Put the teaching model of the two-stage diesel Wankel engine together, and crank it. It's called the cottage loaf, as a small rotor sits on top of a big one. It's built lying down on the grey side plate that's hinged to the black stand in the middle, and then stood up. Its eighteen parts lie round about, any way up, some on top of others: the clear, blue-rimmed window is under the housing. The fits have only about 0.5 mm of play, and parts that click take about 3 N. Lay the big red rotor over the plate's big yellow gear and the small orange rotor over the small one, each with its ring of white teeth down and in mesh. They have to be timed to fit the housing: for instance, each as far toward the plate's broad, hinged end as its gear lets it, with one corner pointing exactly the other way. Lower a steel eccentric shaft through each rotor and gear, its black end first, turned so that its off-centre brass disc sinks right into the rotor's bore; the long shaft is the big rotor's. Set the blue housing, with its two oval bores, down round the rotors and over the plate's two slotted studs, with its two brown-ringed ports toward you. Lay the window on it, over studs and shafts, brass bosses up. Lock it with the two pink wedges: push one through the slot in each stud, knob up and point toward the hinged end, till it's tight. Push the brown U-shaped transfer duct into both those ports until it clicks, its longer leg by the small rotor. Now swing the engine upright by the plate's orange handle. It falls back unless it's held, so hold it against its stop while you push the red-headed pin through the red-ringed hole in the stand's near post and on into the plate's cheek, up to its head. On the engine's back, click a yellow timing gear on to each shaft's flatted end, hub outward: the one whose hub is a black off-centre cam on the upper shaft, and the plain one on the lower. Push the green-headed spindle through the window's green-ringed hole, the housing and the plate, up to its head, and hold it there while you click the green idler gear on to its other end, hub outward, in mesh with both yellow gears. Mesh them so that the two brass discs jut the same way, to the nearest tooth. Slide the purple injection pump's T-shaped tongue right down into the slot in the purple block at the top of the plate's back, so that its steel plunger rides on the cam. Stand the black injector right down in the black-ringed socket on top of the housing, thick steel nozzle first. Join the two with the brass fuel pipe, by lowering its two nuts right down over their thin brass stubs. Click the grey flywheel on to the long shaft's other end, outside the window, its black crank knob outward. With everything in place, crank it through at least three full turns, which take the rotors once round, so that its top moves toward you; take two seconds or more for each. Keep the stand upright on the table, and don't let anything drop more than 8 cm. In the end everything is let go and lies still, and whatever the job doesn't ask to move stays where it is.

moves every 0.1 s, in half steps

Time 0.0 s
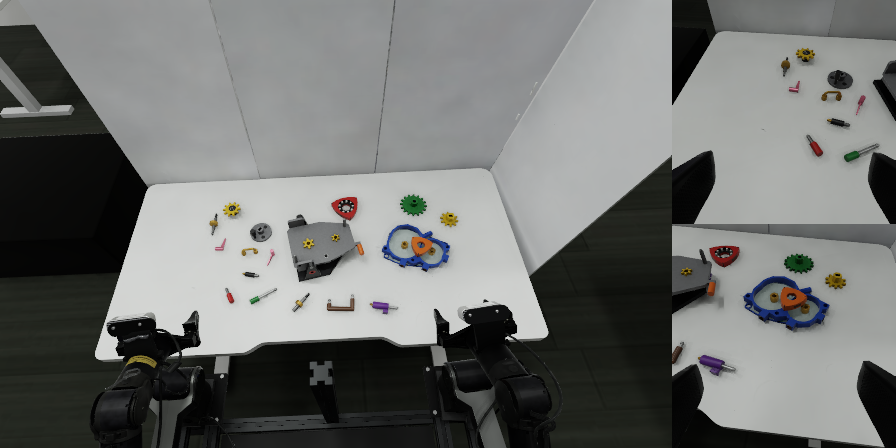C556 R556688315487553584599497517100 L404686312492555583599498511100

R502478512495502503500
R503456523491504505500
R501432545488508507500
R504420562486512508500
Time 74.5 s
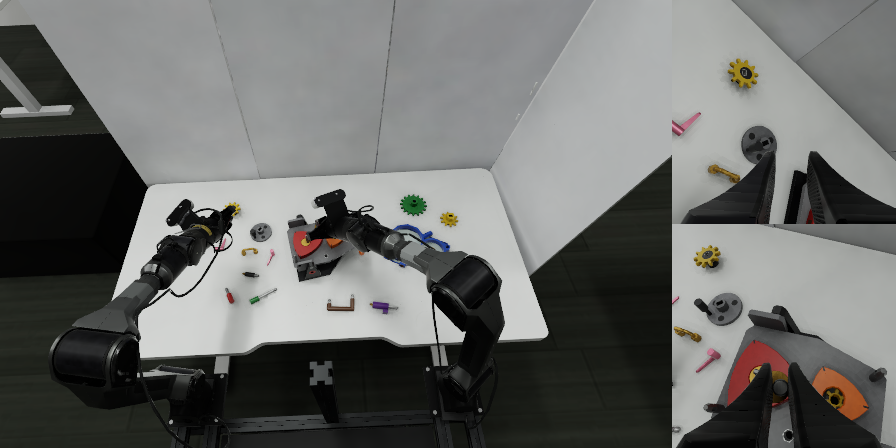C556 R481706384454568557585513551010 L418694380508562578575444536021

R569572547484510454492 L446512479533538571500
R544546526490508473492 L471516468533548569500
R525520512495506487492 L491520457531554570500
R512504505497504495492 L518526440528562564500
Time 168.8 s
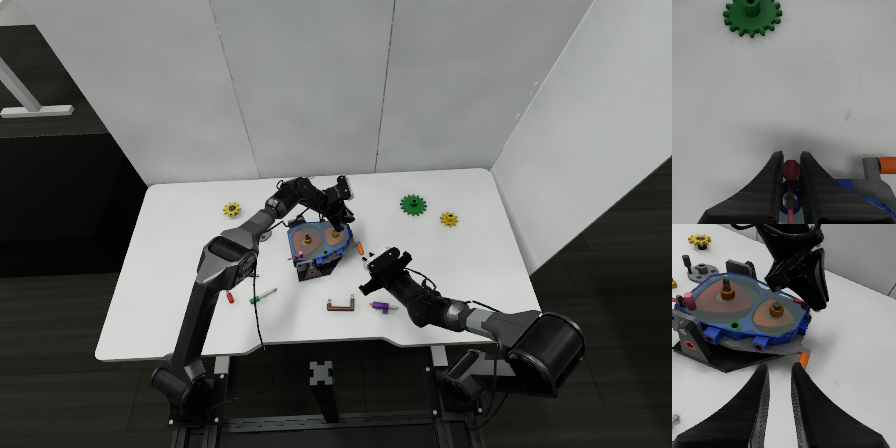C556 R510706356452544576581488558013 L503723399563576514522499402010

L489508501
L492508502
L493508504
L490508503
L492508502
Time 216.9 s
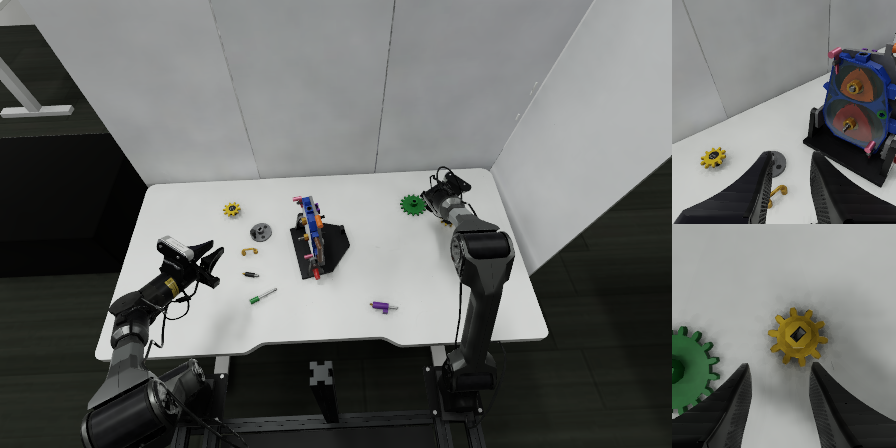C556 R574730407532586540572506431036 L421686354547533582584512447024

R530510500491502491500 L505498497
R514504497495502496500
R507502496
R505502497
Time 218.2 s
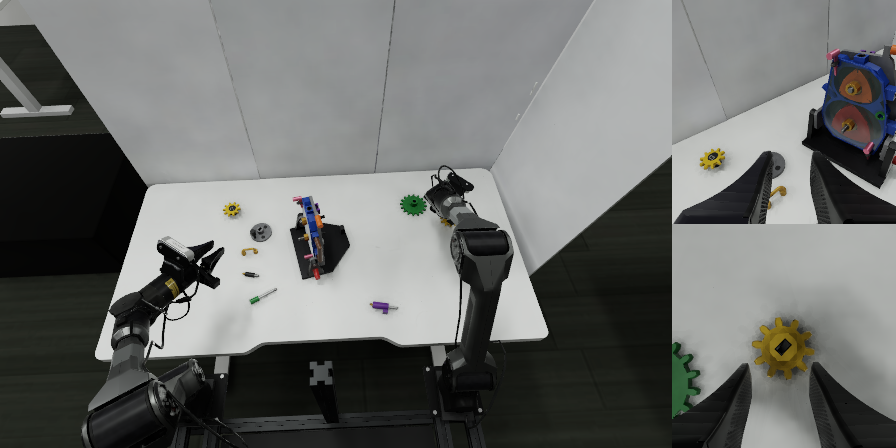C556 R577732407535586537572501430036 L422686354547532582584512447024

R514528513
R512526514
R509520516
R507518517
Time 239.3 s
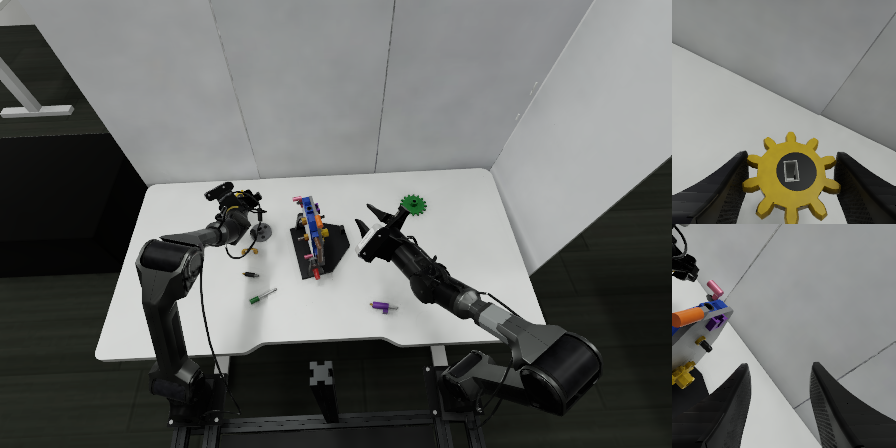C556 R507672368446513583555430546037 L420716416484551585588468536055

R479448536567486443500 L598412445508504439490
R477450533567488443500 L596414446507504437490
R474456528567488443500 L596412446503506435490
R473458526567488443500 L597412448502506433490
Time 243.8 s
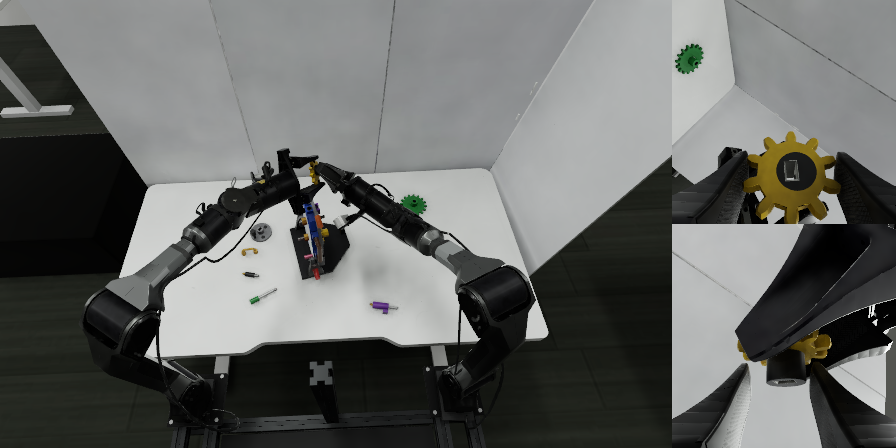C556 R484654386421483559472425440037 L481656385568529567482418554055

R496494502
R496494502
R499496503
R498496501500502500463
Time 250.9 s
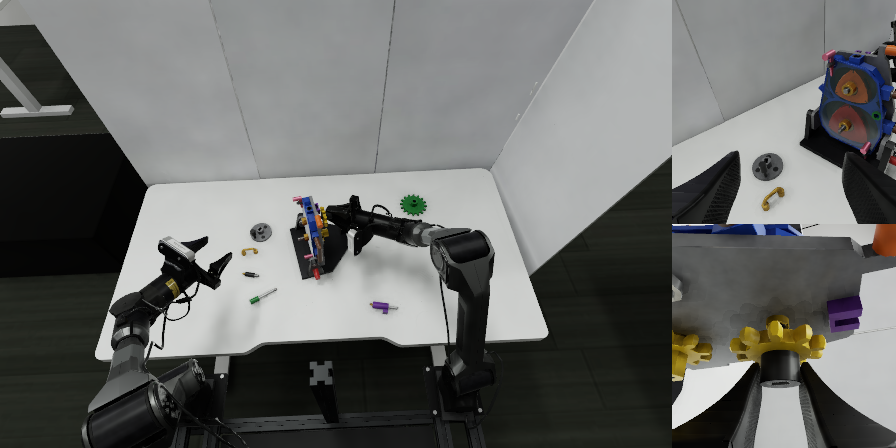C556 R485706391409515539495404527023 L422685353548532581583512446066

R495500498
hold
hold
hold
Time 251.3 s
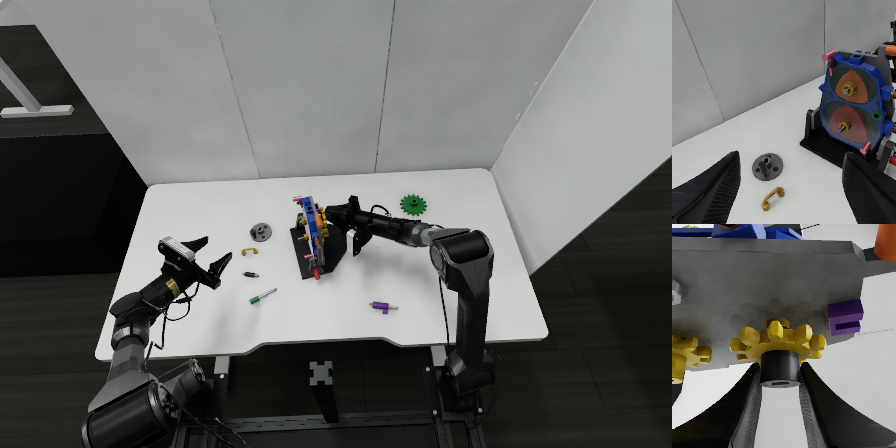C556 R484706391409515539495404527023 L422685353548532581583512446066

hold
hold
hold
hold
R495500498
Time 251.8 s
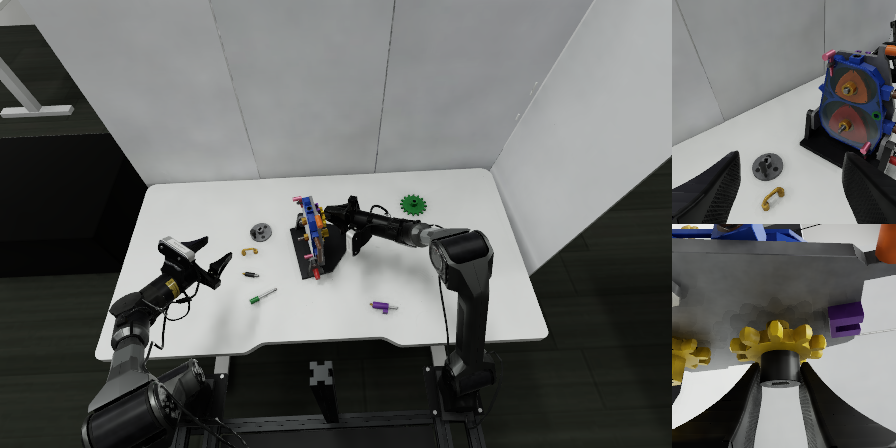C556 R484705391409515539495404526023 L422685353548532581583512446066

R489500497
R489500497
R486500496
R484502495
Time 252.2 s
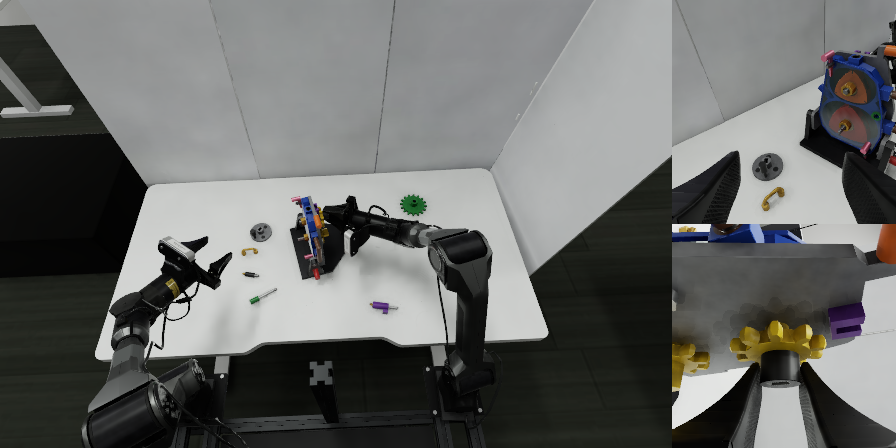C556 R483705390409515539496404527023 L422685353548532581583512446066

R484502495
R489500497
R492500498
R494500497
R495500498
R494500497
R494500497
R495502498
R495502498
R497500499
R500500500
R500500500500500500514
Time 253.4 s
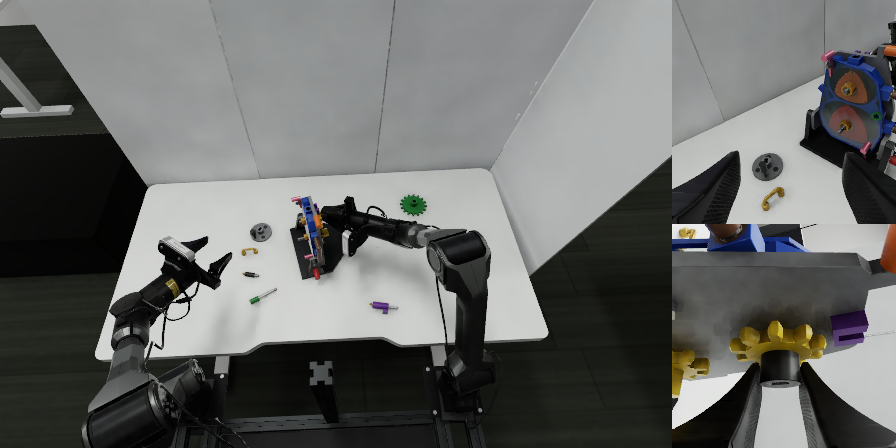C556 R482705390409515540496404527023 L422685353548532581583512446066

R500500500500500500512
R500500500500500500509
hold
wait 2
R521498493
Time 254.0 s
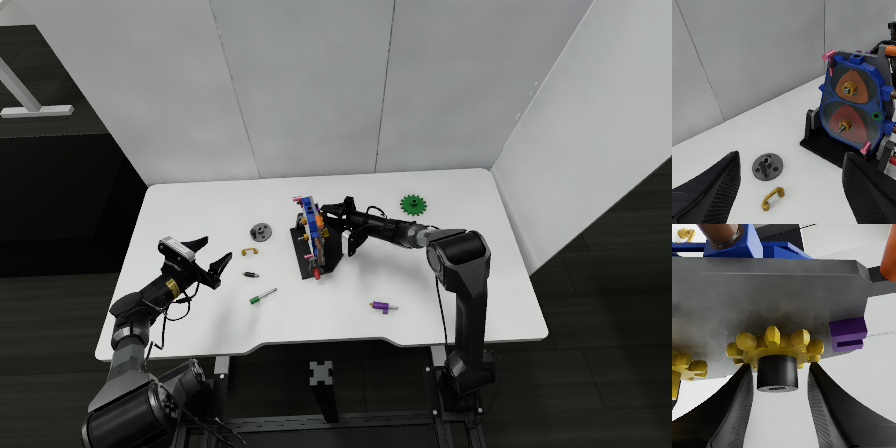C556 R482705390409515540496404527034 L422685353548532581583512446066

R541496483
R561500495496512497500
R573504513492524498500
R574518549484546495500
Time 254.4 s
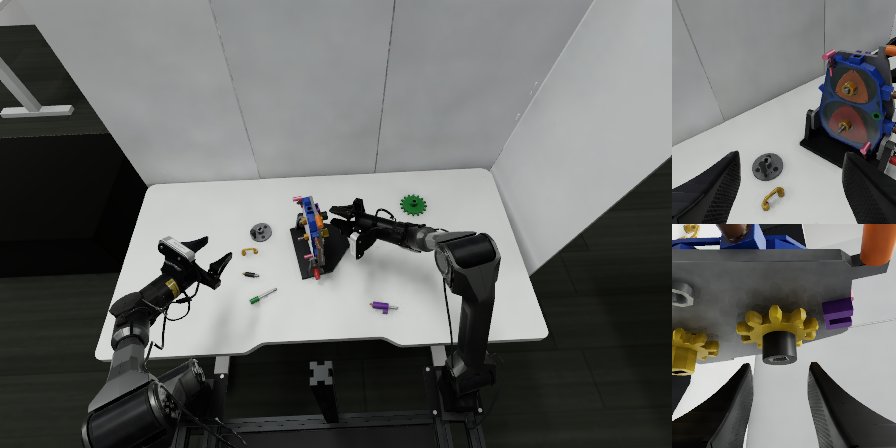C556 R489705389412517545497405530034 L422685353548532581583512446066

R577532579474564494500
R587546590466574491500
R596552585460578494500
R603554569457576496500
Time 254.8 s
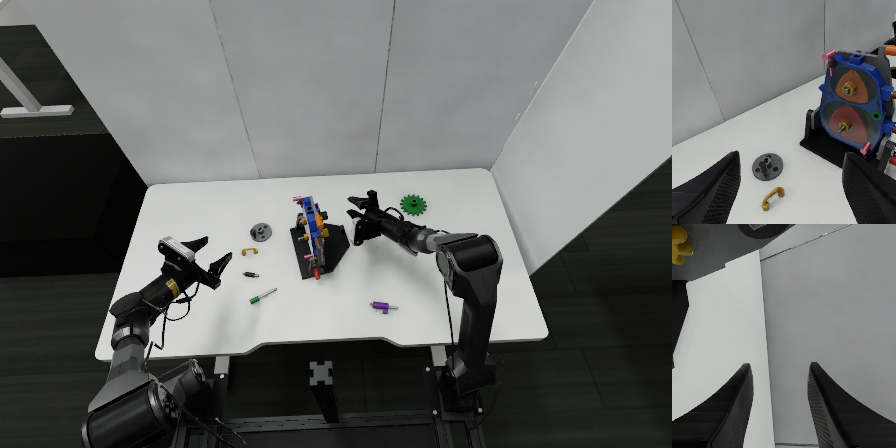C556 R502712403437531571508411546034 L422685353548532581583512446066

R607556560454574500500
R612552551452570503500
R611546545450568509500
R614542539449566516500
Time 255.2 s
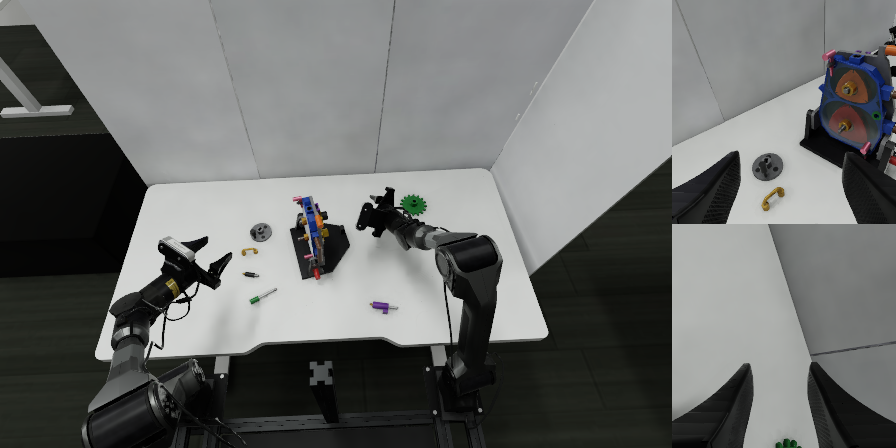C556 R518721410467551579531427560034 L422685353548532581583512446066

R618542534449566519500
R625542535444562528500
R624544536441558538500
R626542536440546553500
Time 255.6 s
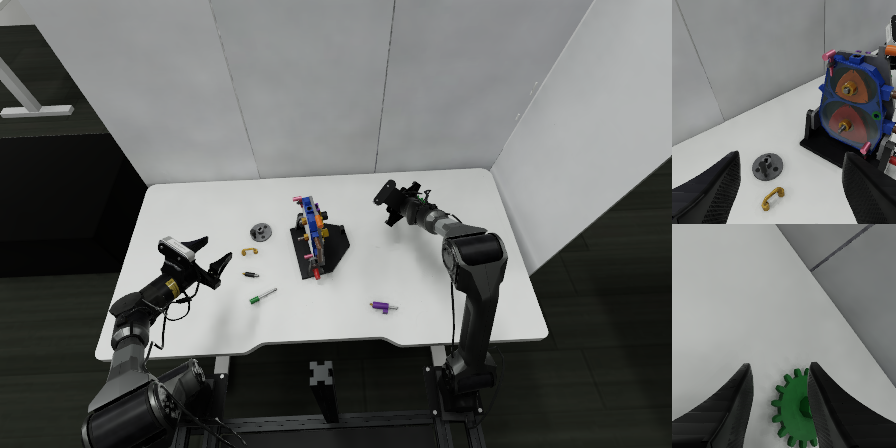C556 R537726417483570570563453562034 L422685353548532581583512446066

R630540535441536564500
R610540518451516565500
R590538502462502564500
R550528491479494541500
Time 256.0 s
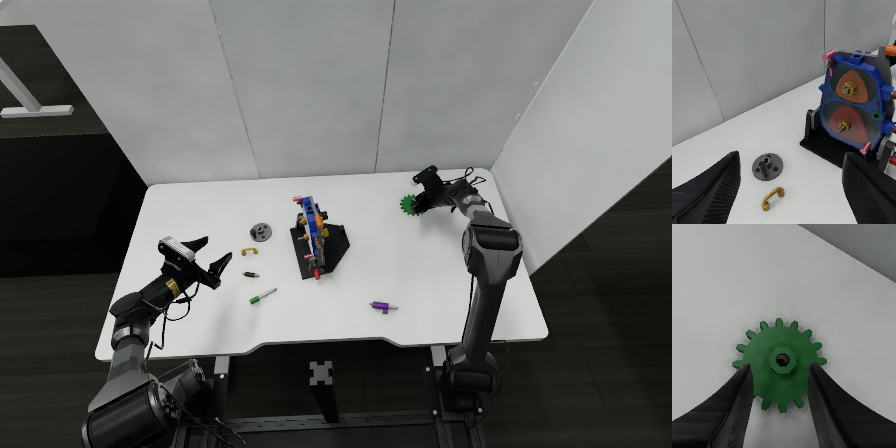C556 R555731421469577555581491558034 L422685353548532581583512446066

R519516490491494521500
R502504495497496506500
hold
hold
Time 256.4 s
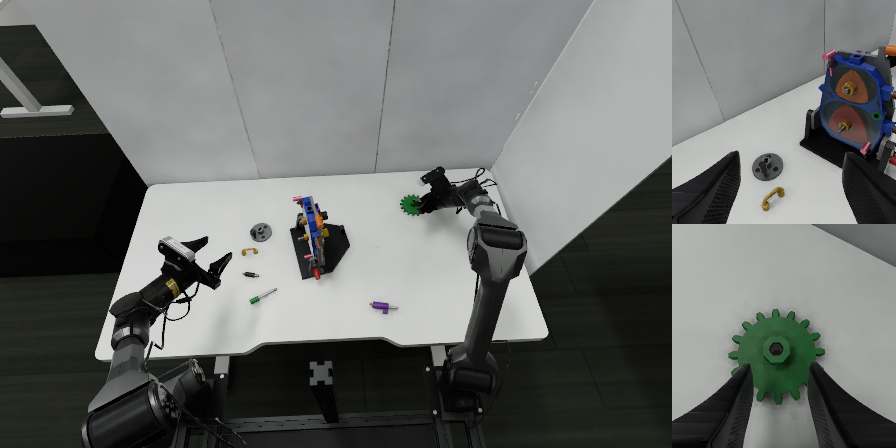C556 R558732421462576552581500559034 L422685353548532581583512446066

R503504496
R503504496
R504504498
hold
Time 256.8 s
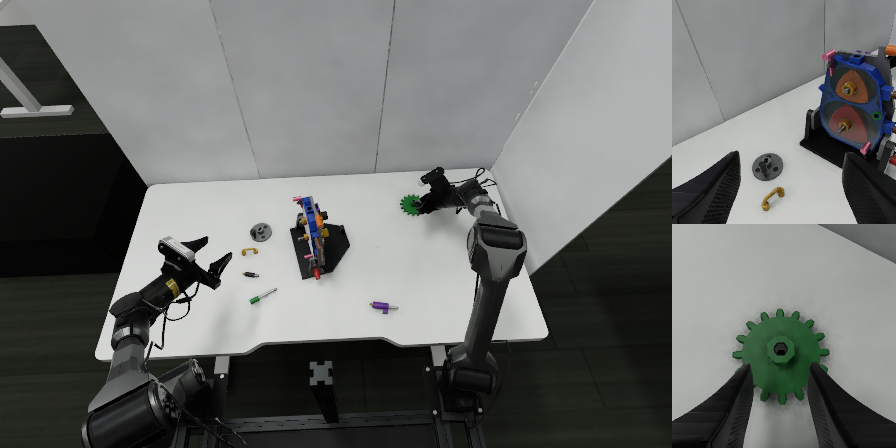C556 R557732420461576551580501560034 L422685353548532581583512446066

hold
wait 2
R493514508
R488524516
R489526517
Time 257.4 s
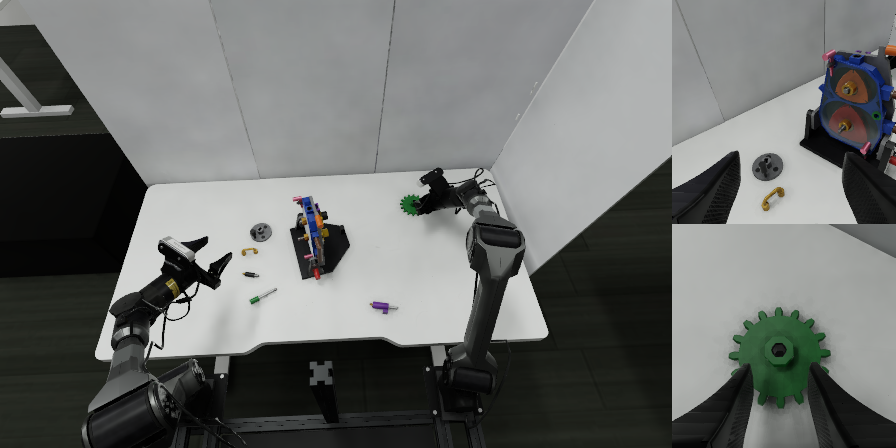C556 R557735421460577550580502560034 L422685353548532581583512446066

R489524517
R489518517
R490514519
R492512518
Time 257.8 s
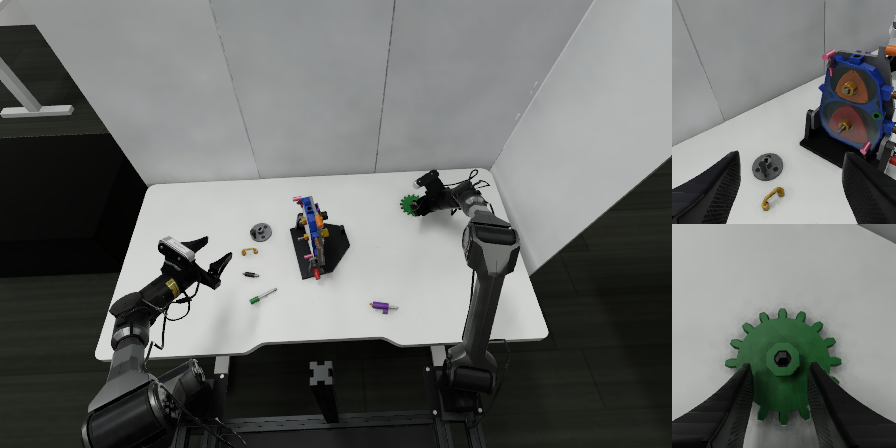C556 R555739423460577549579502561034 L422685353548532581583512446066

R493510517
R494506514
R494506514
R492506515
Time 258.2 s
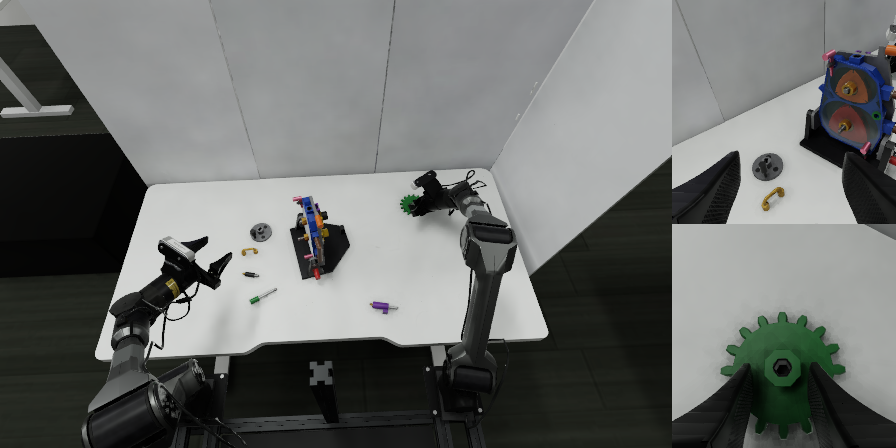C556 R554741424460577549579502561034 L422685353548532581583512446066

R496504514
R497500511
R499496510
R500496509
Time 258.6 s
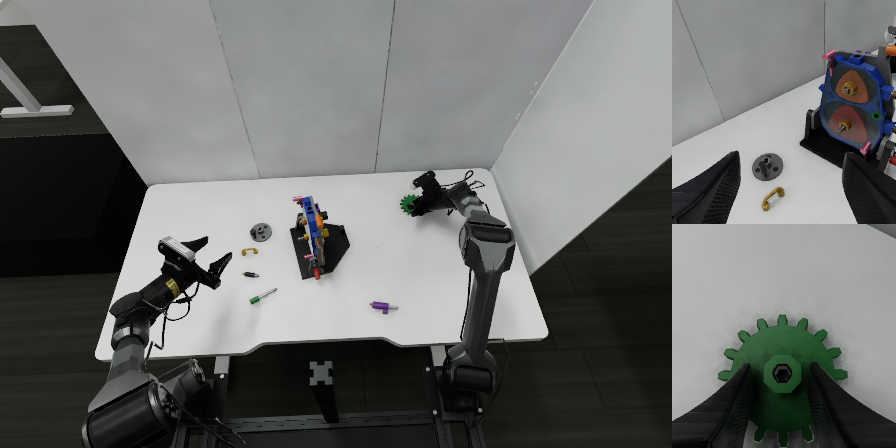C556 R553742424460577549579502562034 L422685353548532581583512446066

R499496507
R499496507
R498498505
R499500503502500499466
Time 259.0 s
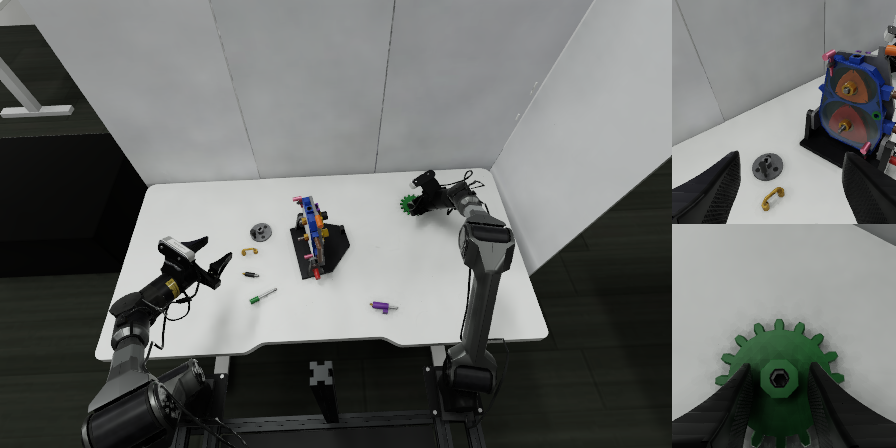C556 R553741425461577550579501561028 L422685353548532581583512446066

R501500502500500500466
R500500500500500500480
R500500500500500500479
R500500500500500500479
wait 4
R496478497499502503490
R493456495497502504490
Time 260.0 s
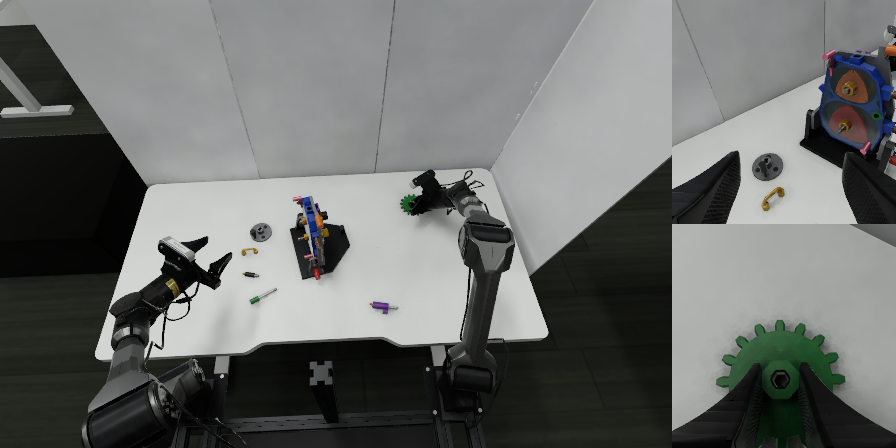C556 R553741425461577550580502560022 L422685353548532581583512446066

R464448479486512521490
R438442465478520535490
R412454447465528549490
R400468436455534556490
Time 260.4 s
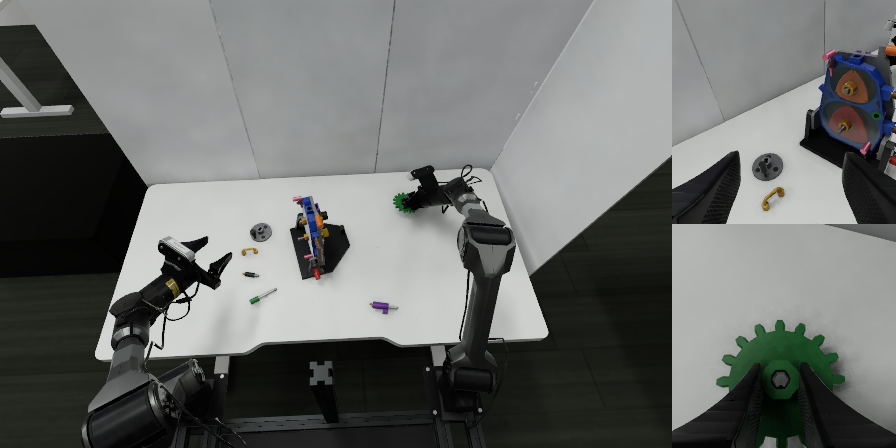C556 R546734422455575548585518549022 L422685353548532581583512446066

R398474428450536559490
R399474427448536560490
R403470425447536558490
R407466425445536554490
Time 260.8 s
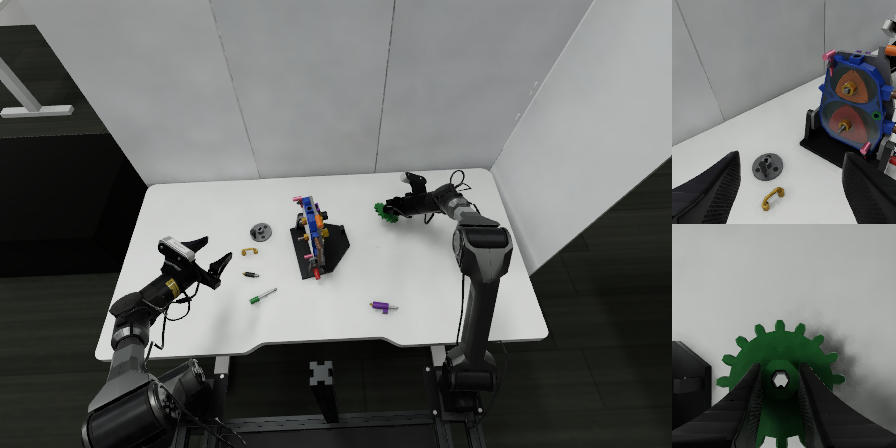C556 R530731412442571539581555519022 L422685353548532581583512446066

R411462423443534554490
R413462422442534552490
R416460420439532551490
R418460419438532549490
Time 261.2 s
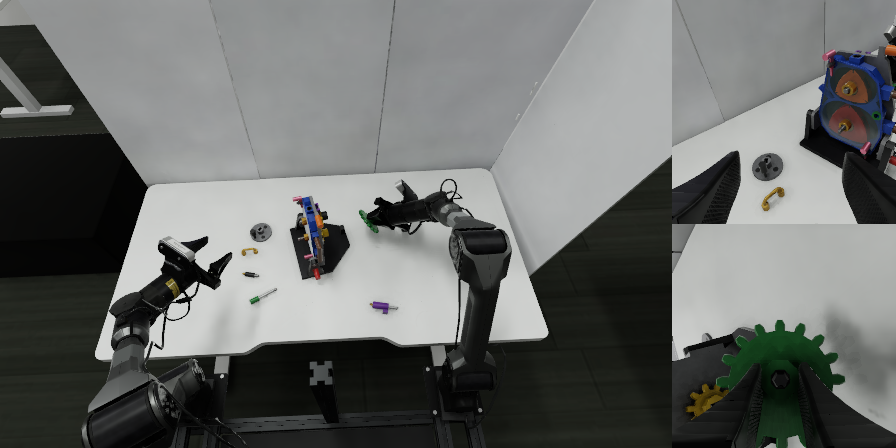C556 R515726399430564530559577476022 L422685353548532581583512446066

R423458416434530547490
R426458417434528547490
R432458421437526543490
R438458422439524539490
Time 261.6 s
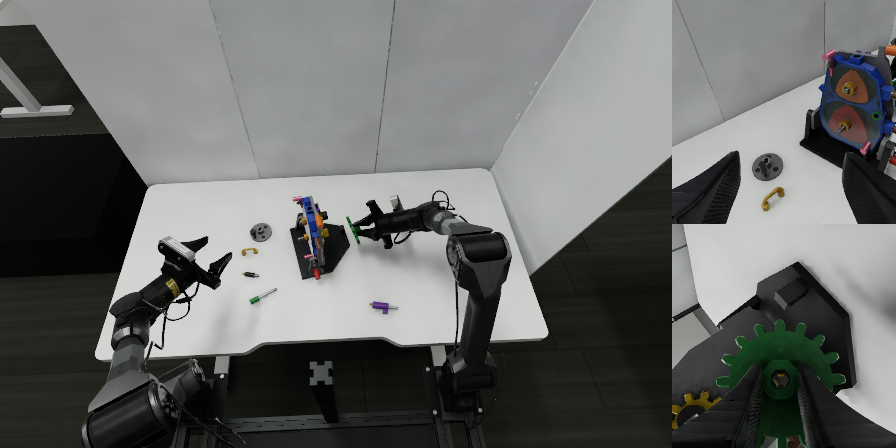C556 R504721387421556523534572440022 L422685353548532581583512446066

R438462431449518532490
R435466438458514527490
R455474458474506519490
R475480475486502512490
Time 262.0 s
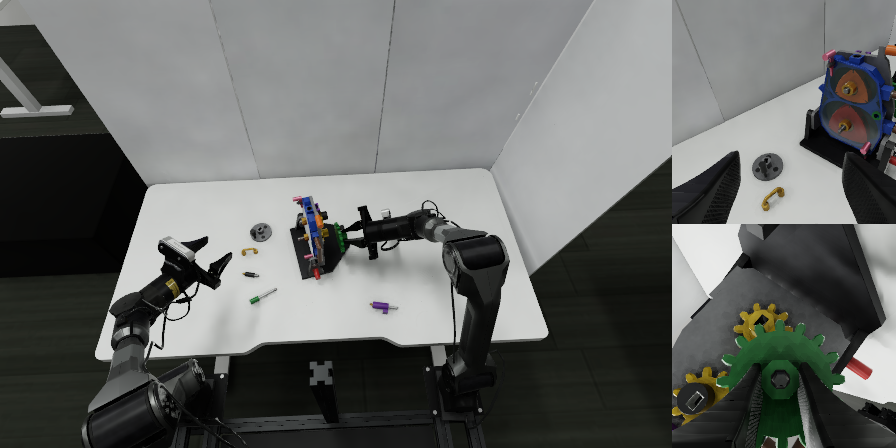C556 R495718380416551519520561423022 L422685353548532581583512446066

R490484485495498507490
R496486488
R498488488
R498488488
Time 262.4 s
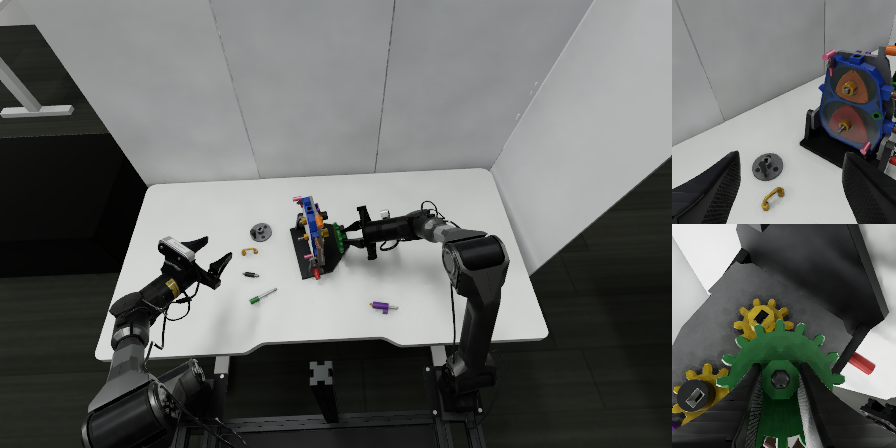C556 R494717379416550519519560423022 L422685353548532581583512446066

R497490490
R499494494
hold
hold
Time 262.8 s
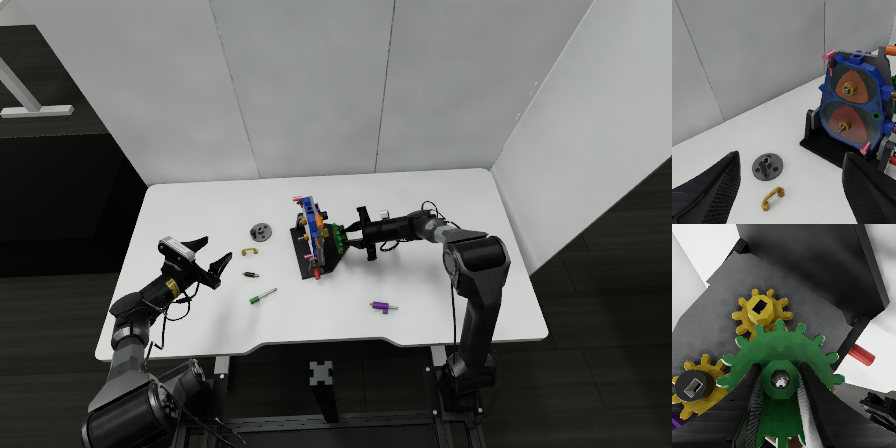C556 R494716378415549518519560422022 L422685353548532581583512446066

hold
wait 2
L484494520507492508493
L468490542512484514493
L446492568516472525489
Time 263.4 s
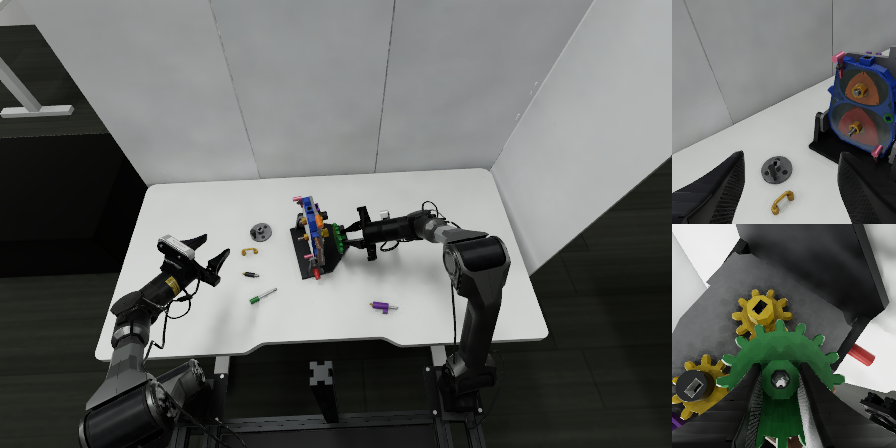C556 R494716378415549518518560422022 L420685356544530585585517450058

L431496583515466533492
L421524586500460543489
L421548581485458549492
L439584556464464551489
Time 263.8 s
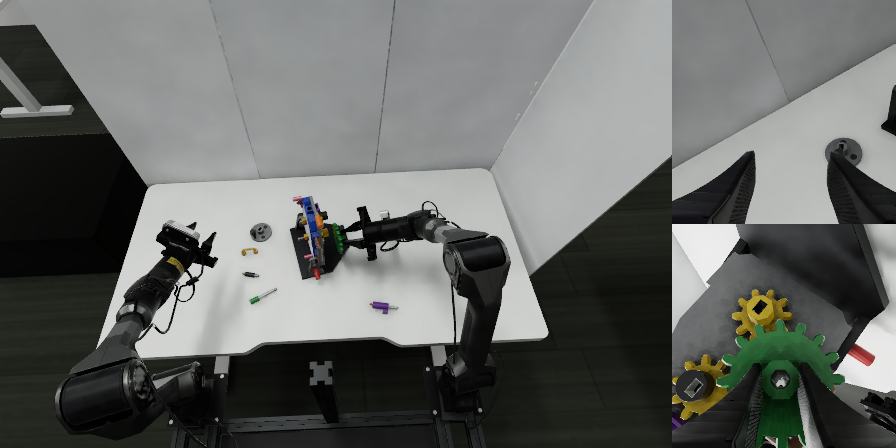C556 R494716378415549518518560422022 L409692370517540590587536467044

L456604533450472550492
L490616499438488540489
L517620473429502533492
L545614449428514523495
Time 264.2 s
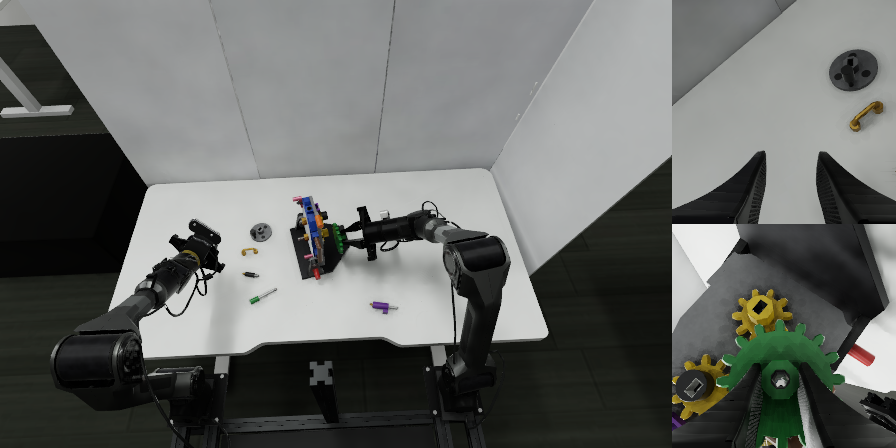C556 R494716378415549518519560423022 L407712369499571570580543458032

L562606435426524519500
L577590420429532511500
L584576412432534505500
L581558411438538499500
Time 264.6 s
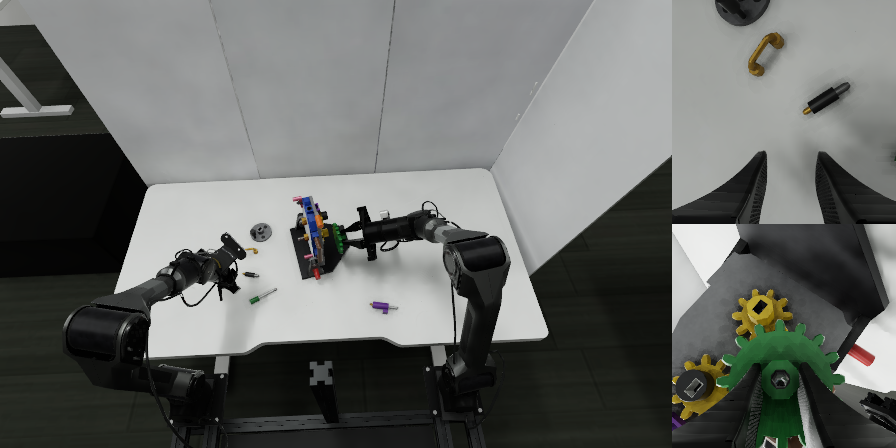C556 R494716378415549518519560423022 L419727356503593536569525432031

L581544413444536496500
L574528422453534493500
L567520430459532492500
L543508457475522495500
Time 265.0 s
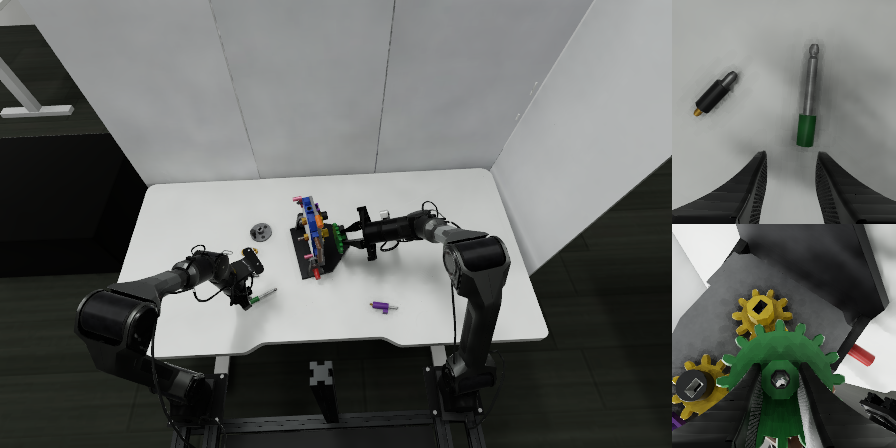C556 R494716378415549518519560423022 L430732343510599510556502417031

L523500479487512498500
L509496495496506500500
L504496500
L504496500
